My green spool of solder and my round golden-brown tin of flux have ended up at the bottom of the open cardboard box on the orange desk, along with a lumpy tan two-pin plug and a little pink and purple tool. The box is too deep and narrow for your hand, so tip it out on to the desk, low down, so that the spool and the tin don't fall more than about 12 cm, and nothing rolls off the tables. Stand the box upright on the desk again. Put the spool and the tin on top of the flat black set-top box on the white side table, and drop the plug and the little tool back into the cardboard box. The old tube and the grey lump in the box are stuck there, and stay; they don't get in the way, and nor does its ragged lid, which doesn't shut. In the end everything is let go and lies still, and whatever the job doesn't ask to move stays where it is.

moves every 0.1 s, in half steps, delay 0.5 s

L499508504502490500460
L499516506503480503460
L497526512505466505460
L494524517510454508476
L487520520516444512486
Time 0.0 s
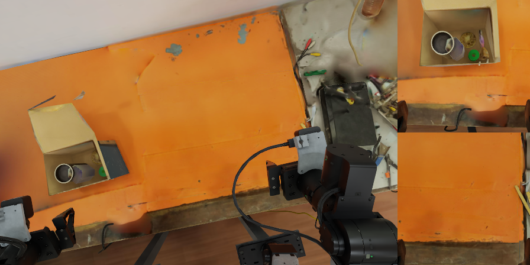C582 R549646258488587547597501523098 L416645226490587547597499524098

L481520522518438512500
L476518524520436513500
L476516524521434515500
L477516522521432515500
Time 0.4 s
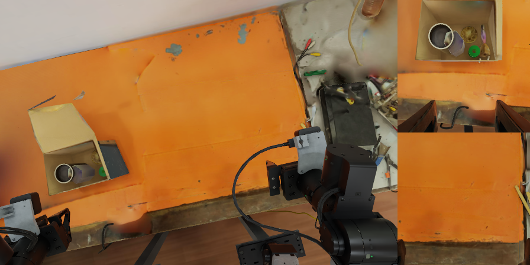C582 R549646258488587547597501523098 L418650227487589544595499531044

L477518520521432515500
L475522521519432514500
L475528521517432514500
L477530520515432514500
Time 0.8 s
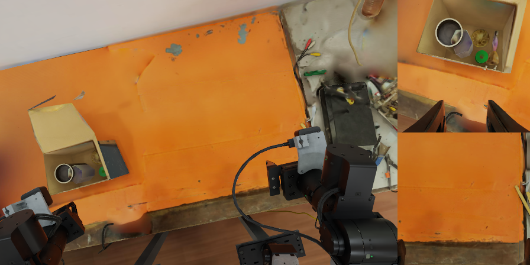C582 R549646258488587547597501523098 L418658229471587539583503555036

L480530516515432514500
L481530512515434514500
L482530508515434516500
L482528506515436516500
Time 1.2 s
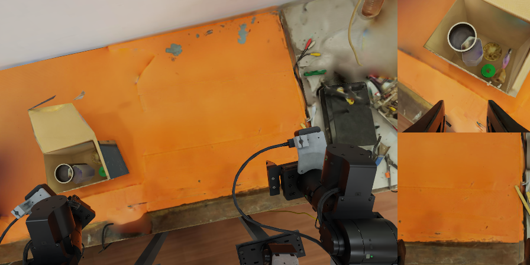C582 R549646258488587547597501523098 L418663232456583533564504577036

L483526504513436515500
L485520505513436515500
L487516505515438518500
L488504499511454515500
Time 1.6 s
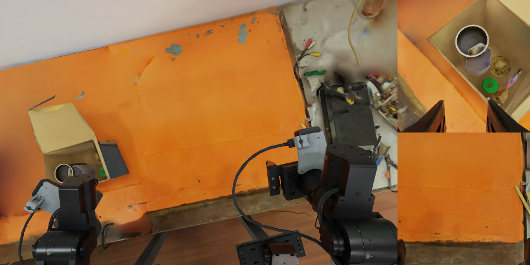C582 R549646258488587547597501523098 L417670236444580522539502592036

L489504494507460514500
L489500494505464513500
L491502496503466515500
L491502494499472512500
